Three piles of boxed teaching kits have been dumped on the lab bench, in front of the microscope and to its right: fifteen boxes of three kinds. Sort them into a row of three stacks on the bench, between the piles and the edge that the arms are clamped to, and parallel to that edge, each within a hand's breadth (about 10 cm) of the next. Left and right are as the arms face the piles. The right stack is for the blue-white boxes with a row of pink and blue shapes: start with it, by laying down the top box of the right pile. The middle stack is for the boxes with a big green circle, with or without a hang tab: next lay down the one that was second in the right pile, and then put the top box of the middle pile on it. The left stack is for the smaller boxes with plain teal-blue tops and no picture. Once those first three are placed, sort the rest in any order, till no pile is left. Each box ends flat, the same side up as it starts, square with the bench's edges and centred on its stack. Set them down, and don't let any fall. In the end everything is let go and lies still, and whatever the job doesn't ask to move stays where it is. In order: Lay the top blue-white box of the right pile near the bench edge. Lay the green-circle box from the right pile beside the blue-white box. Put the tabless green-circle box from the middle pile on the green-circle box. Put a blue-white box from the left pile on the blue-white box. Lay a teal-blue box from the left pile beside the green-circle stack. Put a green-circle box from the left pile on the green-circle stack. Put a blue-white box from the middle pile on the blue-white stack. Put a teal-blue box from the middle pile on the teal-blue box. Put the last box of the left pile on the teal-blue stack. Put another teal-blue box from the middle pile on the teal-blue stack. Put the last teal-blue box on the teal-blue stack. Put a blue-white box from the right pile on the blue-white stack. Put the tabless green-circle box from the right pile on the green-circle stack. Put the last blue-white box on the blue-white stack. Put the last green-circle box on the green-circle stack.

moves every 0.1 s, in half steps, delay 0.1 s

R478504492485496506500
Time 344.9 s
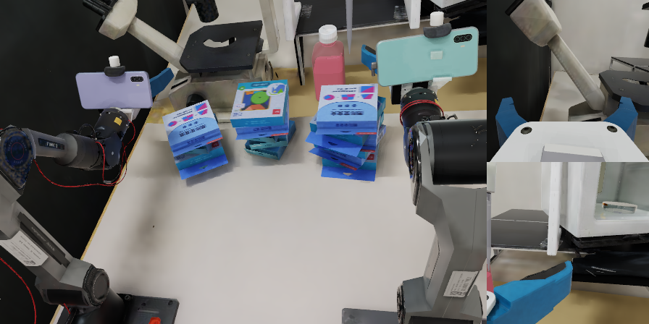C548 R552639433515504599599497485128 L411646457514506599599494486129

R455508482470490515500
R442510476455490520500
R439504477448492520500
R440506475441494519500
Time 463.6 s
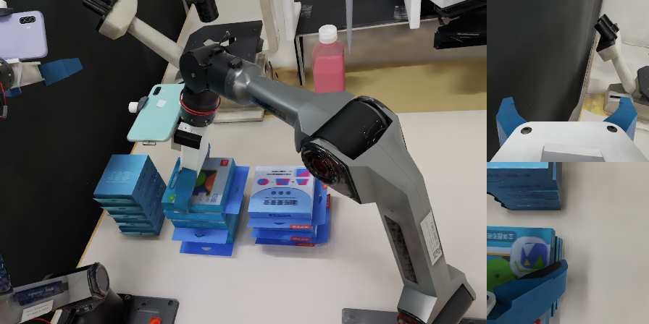C548 R441665380459591508519500598117 L378613422488549587599496516128

R495476496
R495476496
R495476496
R497478497
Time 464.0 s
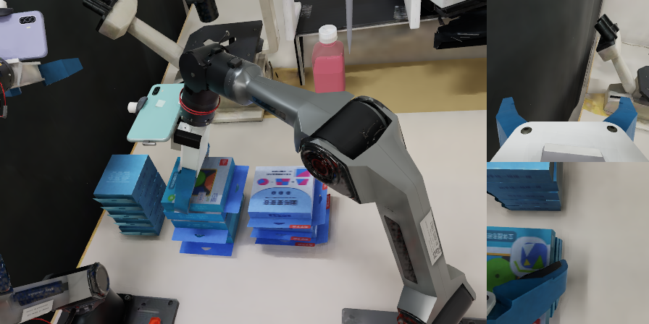C548 R441665380459591508518499598117 L378613422488549587599496516128

R498482496
R500486497
R500490497
R500492500
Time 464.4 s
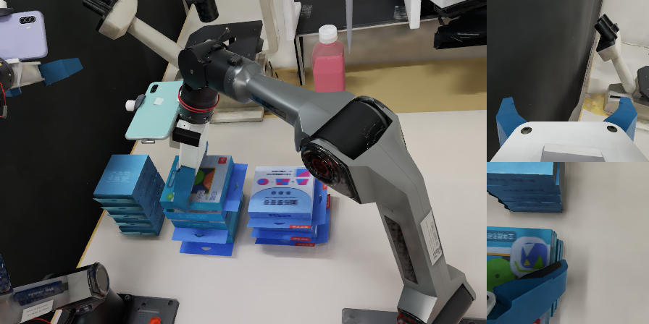C548 R441663380458591508517499599117 L378613422488549587599496516128

R499496502
hold
hold
hold
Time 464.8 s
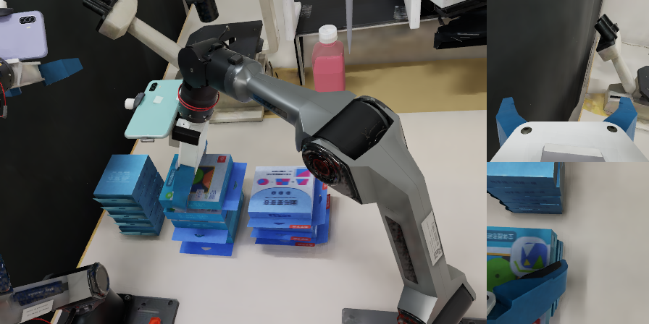C548 R440662380458590508517499599117 L378613422488549587599496516128

hold
R498508499
R498516499498500499490
R498516499498500499514
R499516502498500499513
R500486500503502503511
R500454500509504508500
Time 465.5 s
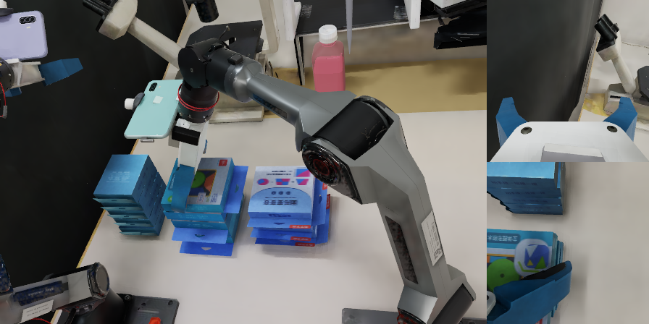C548 R440662380457590508516499599127 L378613422488549587599496516128

R532424505517518514500
R564406510525530520500
R616444522523548516500
R653484536521560512500
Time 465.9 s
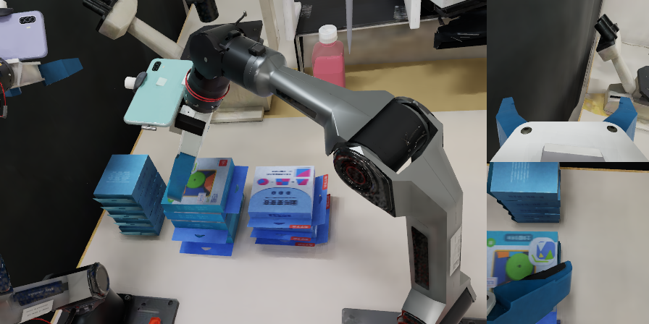C548 R445648379450584520525491597128 L378613422488549587599496516128

R678516544521568512500
R684526543523568513500
R682522542529568518500
R681514541535568523500
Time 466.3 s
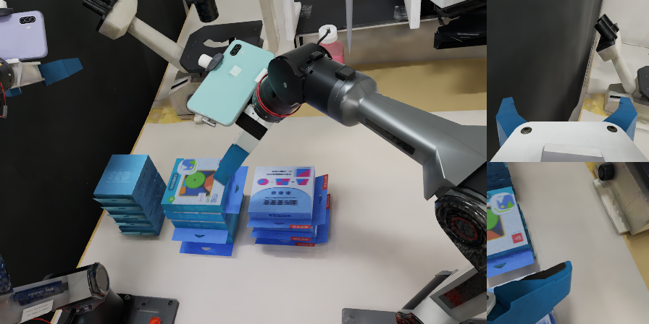C548 R473647383455576547558484580128 L378613422488549587599496516128

R682512539540570524500
R682508539541570526500
R682506536541568526500
R680504532542568524500
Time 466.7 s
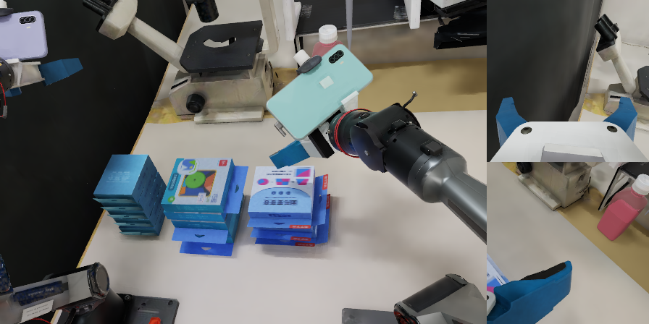C548 R503648388471557577586481547128 L378613422488549587599496516128

R681504528538566520500
R679504527535566518500
R680504525529564515500
R680504522526562513500
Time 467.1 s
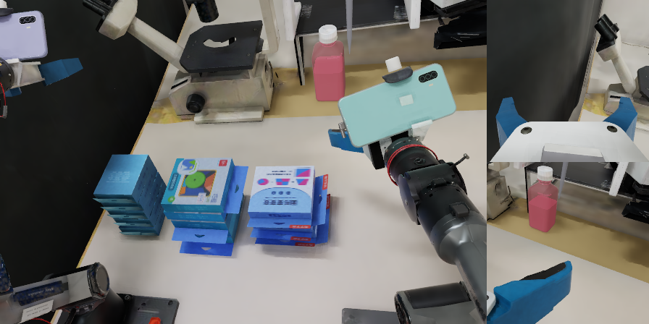C548 R537649393504536593599487501128 L378613422488549587599496516128

R677506520520558514500
R674512520513554513500
R644516516508542512500
R617516515505532509500
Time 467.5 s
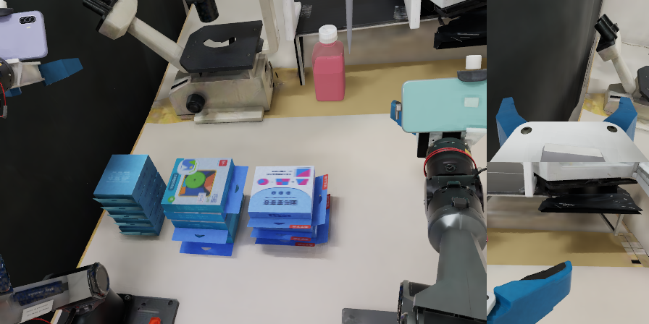C548 R566650396533530590594496467128 L378613422488549587599496516128

R568510511503516505500
R532500511504506501500
R507500508
R501504506
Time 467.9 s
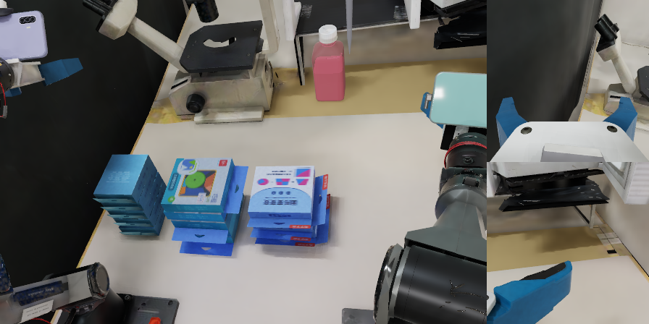C548 R574651397539529588592499460128 L378613422488549587599496516128

R501506506
R502506504
R500506503
R499504502
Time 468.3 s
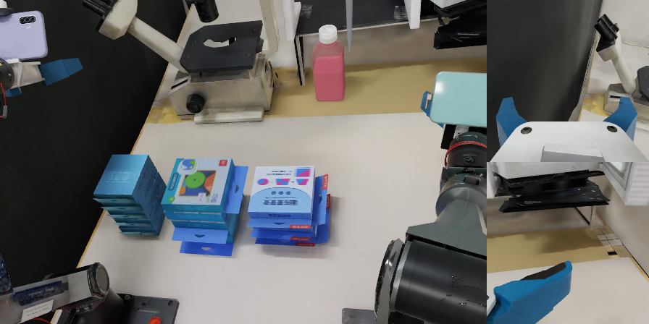C548 R574651397539528588592499460128 L378613422488549587599496516128

hold
hold
hold
hold
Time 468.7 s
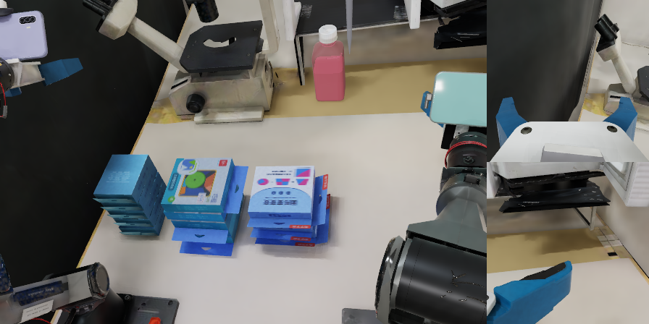C548 R574651397538528588592498460128 L378613422488549587599496516128

hold
hold
hold
hold
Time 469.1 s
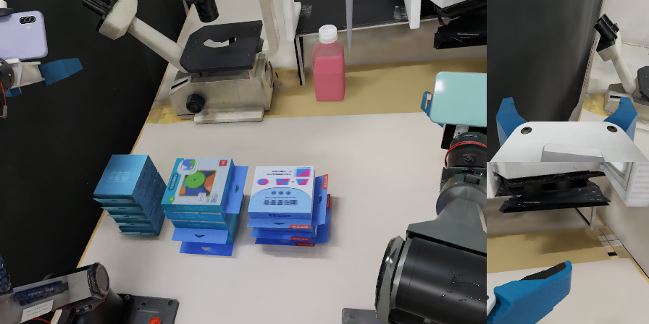C548 R574651397538528588592498460128 L378613422488549587599496516128

hold
hold
hold
hold
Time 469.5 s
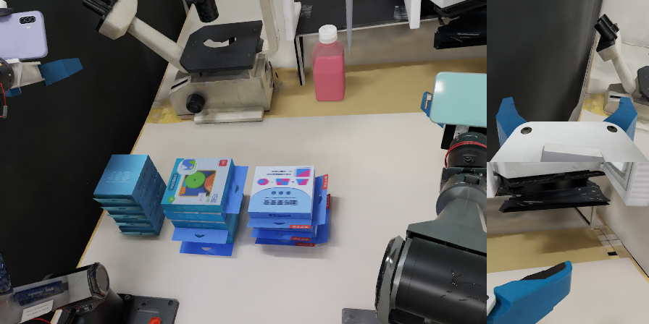C548 R574651397538528588592498460128 L378613422488549587599496516128

hold
hold
hold
hold
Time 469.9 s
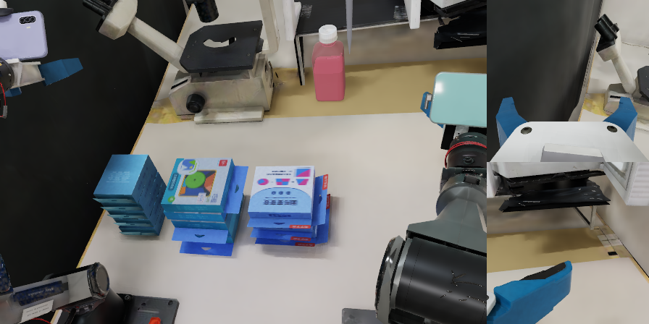C548 R574651397538529588592498460128 L378613422488549587599496516128

done
